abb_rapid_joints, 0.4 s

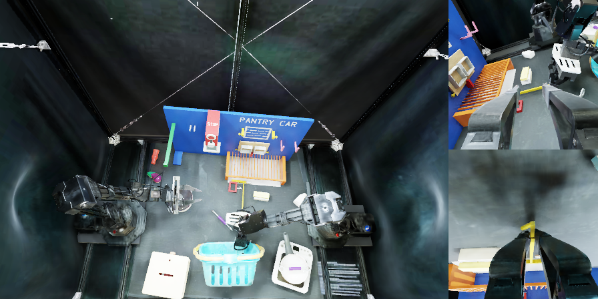R joints 6 25 14 151 -61 121, 50 -71 20, 43 -5 -90, 12 99 0, 4. L joints 31 -10 72 34 -63 1, 82 123 183, 1 -100 -5, -96 1 -27, 25. Camera -231 66 1244, 45 -4 -89, 1 -100 5
T_ROB_R: MoveAbsJ [6.3,24.6,14.2,151.2,-60.9,120.6], vmax, fine, tool0;
T_ROB_R: g_MoveTo 3.7;
T_ROB_L: MoveAbsJ [30.7,-10.0,71.7,34.2,-62.7,0.8], vmax, fine, tool0;
T_ROB_L: g_MoveTo 25.3;

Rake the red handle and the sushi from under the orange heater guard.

T_ROB_R: MoveAbsJ [10.1,25.5,12.8,152.6,-62.5,123.1], vmax, fine, tool0;
T_ROB_R: g_MoveTo 0.0;
T_ROB_L: g_MoveTo 25.9;
